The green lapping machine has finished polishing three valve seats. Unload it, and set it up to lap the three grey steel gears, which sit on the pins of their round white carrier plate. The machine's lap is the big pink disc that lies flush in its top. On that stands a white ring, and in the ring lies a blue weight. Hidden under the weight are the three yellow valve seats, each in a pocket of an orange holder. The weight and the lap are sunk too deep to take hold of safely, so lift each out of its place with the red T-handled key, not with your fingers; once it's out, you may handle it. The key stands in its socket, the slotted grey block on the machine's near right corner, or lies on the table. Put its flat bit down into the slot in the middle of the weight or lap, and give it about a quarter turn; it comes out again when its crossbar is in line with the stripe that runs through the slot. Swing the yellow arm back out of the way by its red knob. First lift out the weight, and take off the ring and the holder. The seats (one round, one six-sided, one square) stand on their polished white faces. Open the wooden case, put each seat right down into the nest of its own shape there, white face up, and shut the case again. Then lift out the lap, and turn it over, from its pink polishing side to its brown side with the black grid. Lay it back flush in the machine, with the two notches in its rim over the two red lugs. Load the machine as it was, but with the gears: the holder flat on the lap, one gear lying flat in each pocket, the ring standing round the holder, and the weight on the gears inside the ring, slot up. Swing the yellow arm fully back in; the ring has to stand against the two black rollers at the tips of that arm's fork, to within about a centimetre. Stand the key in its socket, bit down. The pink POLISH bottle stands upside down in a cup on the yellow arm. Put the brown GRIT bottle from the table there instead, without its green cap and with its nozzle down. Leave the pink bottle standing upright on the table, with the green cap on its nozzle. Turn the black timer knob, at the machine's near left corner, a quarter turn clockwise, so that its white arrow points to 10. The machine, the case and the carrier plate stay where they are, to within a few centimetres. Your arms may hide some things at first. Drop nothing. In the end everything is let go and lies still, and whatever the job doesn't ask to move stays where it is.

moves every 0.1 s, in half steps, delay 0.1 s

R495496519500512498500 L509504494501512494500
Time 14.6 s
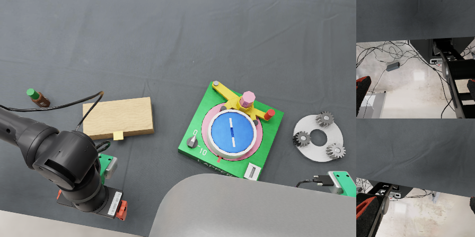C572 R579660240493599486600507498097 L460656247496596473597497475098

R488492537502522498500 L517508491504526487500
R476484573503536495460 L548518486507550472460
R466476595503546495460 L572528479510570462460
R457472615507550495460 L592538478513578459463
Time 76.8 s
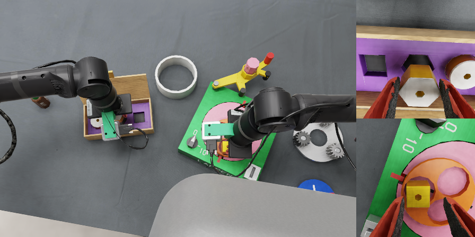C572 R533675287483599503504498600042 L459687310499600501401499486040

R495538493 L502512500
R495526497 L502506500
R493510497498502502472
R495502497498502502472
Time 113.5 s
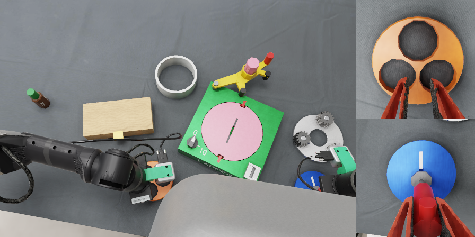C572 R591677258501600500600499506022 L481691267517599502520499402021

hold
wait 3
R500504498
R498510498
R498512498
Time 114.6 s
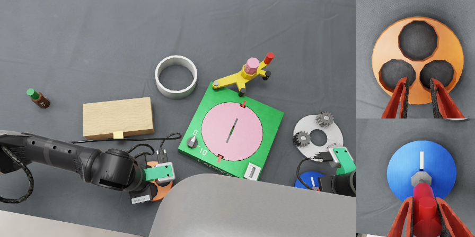C572 R591678258501600500600499506022 L481691267517599502520499402021

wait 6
R502502500
R502504500
R500506500
R500506500
R500506500
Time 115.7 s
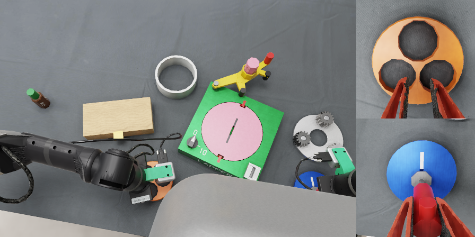C572 R591679258501600500600499506022 L481691267517599502520499402021

R500506500
R500504500
R500504498
R500504500
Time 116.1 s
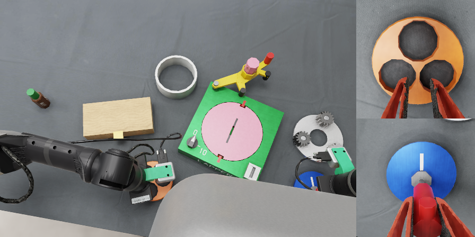C572 R591679258501600501600499506022 L481691267517599502520499402021

R498502502
R498500502
R498500502
R500500500
R502498498
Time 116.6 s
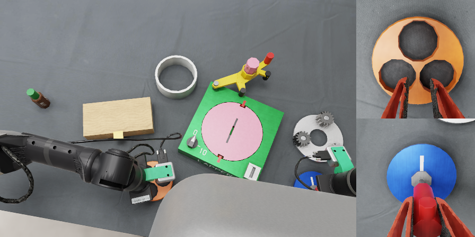C572 R591679259501600501600499506022 L481691267517599502520499402021

R501498496
R501498496
R501498496
R502498498
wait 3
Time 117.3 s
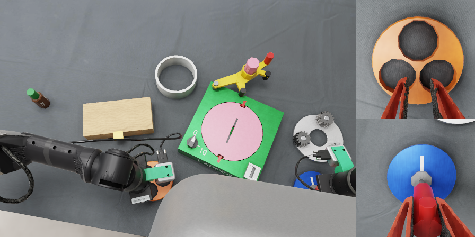C572 R591679258501600500600499506022 L481691267517599502520499402021

R501502496
R501504494
R501504494
R501502496
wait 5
R500498502
R500494502
R500492502
R500492500
R502490502
R502490500
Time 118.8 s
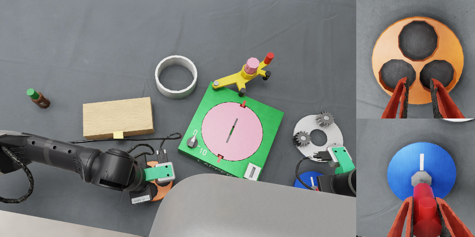C572 R591678258501600500600499506022 L481691267517599502520499402021

R502494500
hold
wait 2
R499486504
R497476509
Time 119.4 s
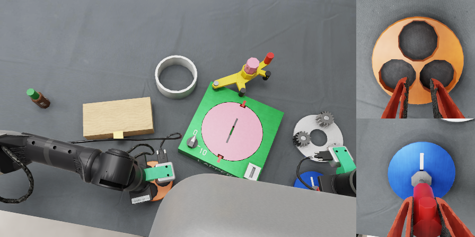C572 R591677258500600500600500506022 L481691267517599502520499402021

R485458519502502500490
R472448527502506500490
R443446555502512500490
R420450575502518500490
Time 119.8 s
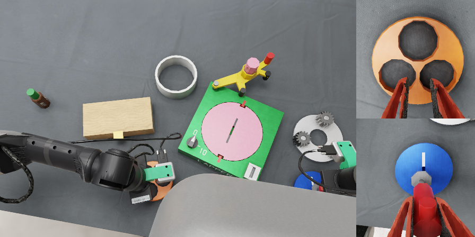C572 R587669261500600498600499498022 L481691267517599502520499402021

R397458587504518501490
R383462585502516502490
R376468582502516500490
R374472583502516500490
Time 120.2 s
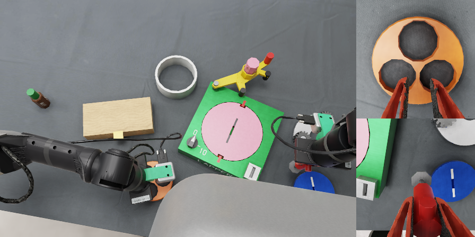C572 R569662277500600498598500479022 L481691267517599502520499402021

R371478577500514500490
R371482577500516500490
R374492571500518500490
R379500564500520500490
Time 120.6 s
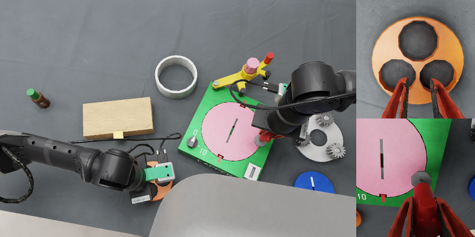C572 R548659292500600498593499464022 L481691267517599502520499402021

R413518539500516500490
R445532520500510500490
R479534506
R500530500
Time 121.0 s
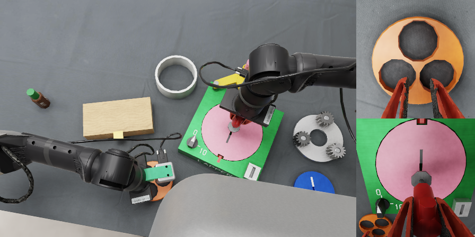C572 R537663298500600498590499456022 L481691267517599502520499402021

R504518497
R502510502
R502506502
R501504504
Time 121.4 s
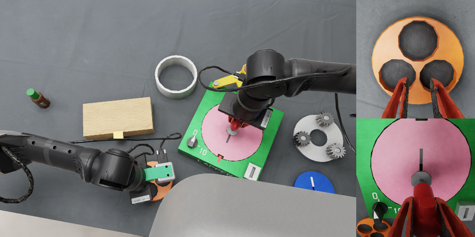C572 R537665298500600498590499456022 L481691267517599502520499402021

R501502504
hold
hold
hold
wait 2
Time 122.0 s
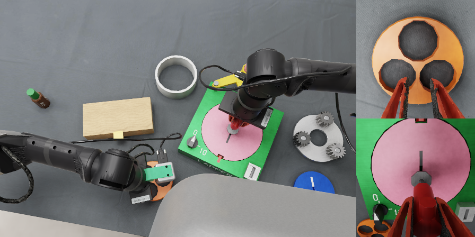C572 R537666298500600498589499455022 L481691267517599502520499402021

hold
R502506502
R502512502
R502512502
R502510500
R500504500
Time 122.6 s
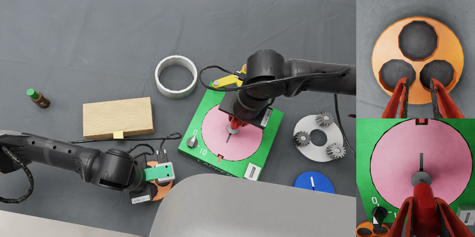C572 R537667299500600498589499455022 L481691267517599502520499402021

hold
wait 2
R500504500
R500508500
R500510500
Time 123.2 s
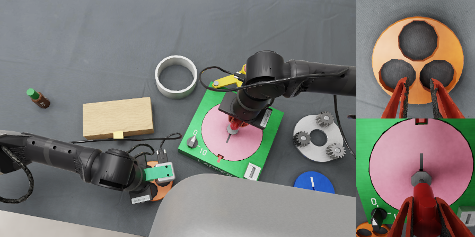C572 R537668299500600498589499455022 L481691267517599502520499402021

R498512498
R496508499
R498504498
hold
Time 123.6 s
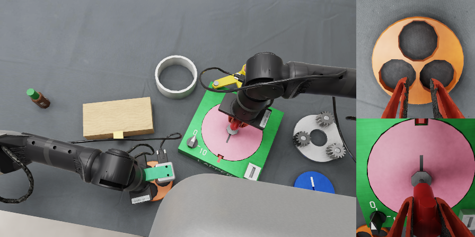C572 R538670299500600498589499455022 L481691267517599502520499402021

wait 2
R498498500
R498498502
R500500502
R500502500
R500504500
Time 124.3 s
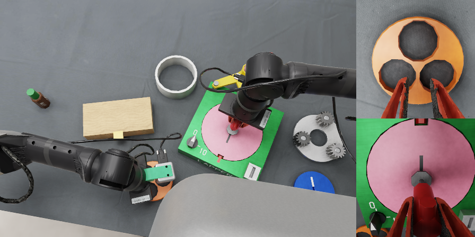C572 R538670299500600498589499455022 L481691267517599502520499402021

R500504500
R500504502
R500504502
R500502500500488500490
R500502500500474500490
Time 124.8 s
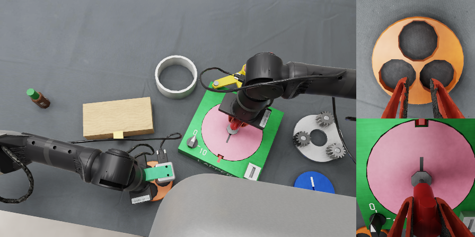C572 R538670299500600498591499458022 L481691267517599502520499402021

R500500500500448500490
R500500498498424500490
R498500498500414500490
R496500499500410500490
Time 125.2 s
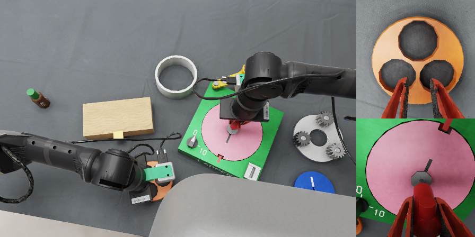C572 R538670299501600498600499508022 L481691267517599502520499402021

R498500498500406500490
R496500499500406500490
R495500497500412500490
R495498497500416500490
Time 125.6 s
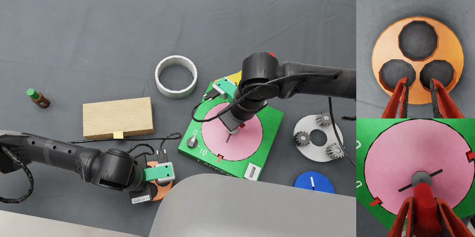C572 R539670299502600499571499571022 L481691267517599502520499402021

R495498497500442500490
R495500497500464498490
R497498496500482500490
R499496496
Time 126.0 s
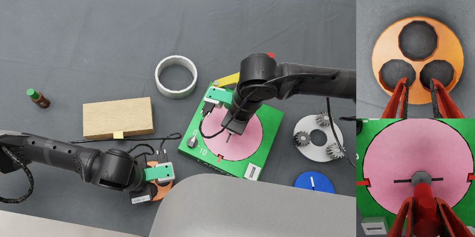C572 R538670299503600500546499589022 L481691267517599502520499402021

R501492496
R502490498
R500486498
R500480500
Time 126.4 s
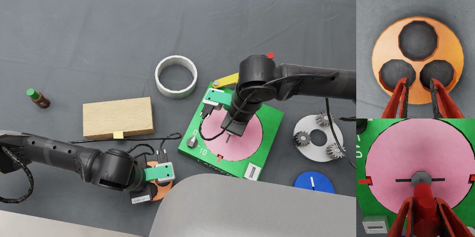C572 R538670299503600499546499589022 L481691267517599502520499402021

R502478500
R502480498
R502486500
R500490500
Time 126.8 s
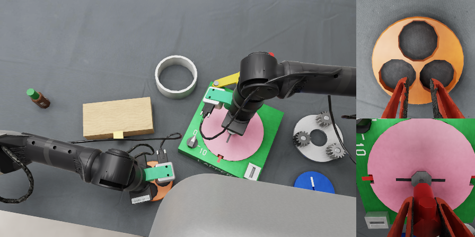C572 R538667299502600500545499589022 L481691267517599502520499402021

R500492500
R502492500
R502492500
R500494500
R500496500
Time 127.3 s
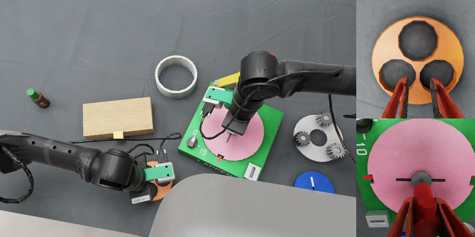C572 R538667299502600499545499589022 L481691267517599502520499402021

hold
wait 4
R500482502 L501496518491496493500
R501464504 L503490538480490487500
R501432506 L520470570461478476515
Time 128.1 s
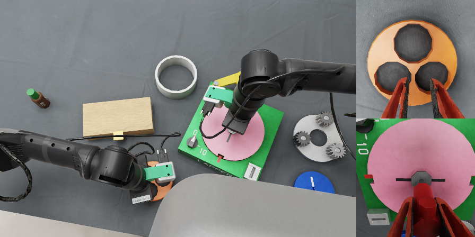C572 R538664298502600498545500589022 L482690268522597494522489403021

R502408510 L542452576445472465515
R500396510 L564440590443468461508
R498396511506500499490 L574438589441466462500
R497426507 L580438586439468462500
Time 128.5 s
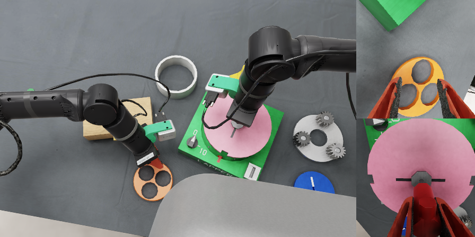C572 R538645298503600498545500589022 L494677284554573459530438428036

R497452505 L583440583441472462500
R496480501 L579442584438470460500
R498494500 L577444580436470460500
L568450575436472460500
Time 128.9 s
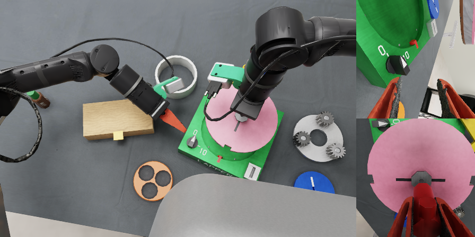C572 R538640299503600500545499589022 L507664300578538451520410462036

L563456568436474460500
L542472541450482470500
L523480518468488479500
L509490505484494491500
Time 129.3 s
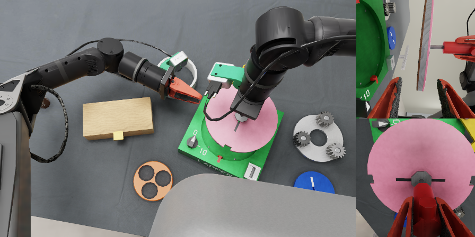C572 R538640299503600500545499589022 L515656310590502456501400498036

hold
hold
hold
hold
hold
